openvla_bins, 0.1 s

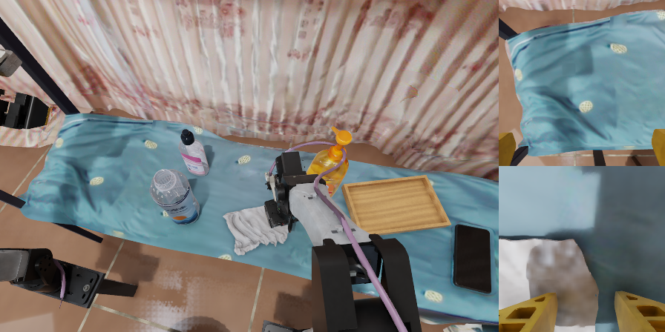R 92 136 709, -3 37 93, 96 -25 14, 40. L -457 -111 518, 10 2 99, 97 22 -10, 94. Camera 702, 0 -48 -87

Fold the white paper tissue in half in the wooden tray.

128 128 128 128 128 128 108 128 128 128 128 128 128 255
